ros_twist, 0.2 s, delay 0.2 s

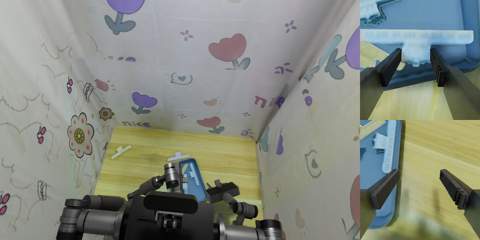R 300 -202 78, 57 23 -79, 38 -92 0, 52. L 269 -27 69, 3 -21 -98, -99 -15 0, 35. Camera -91 -27 1310, 54 4 -84, 10 -99 2

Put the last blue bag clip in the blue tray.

right_twist: {linear: {x: 0.000, y: 0.000, z: 0.000}, angular: {x: 0.00, y: 0.00, z: 0.00}}
right_gripper: {position: 0.051}
left_twist: {linear: {x: 0.001, y: 0.005, z: 0.002}, angular: {x: 0.00, y: 0.00, z: 0.00}}
left_gripper: {position: 0.000}
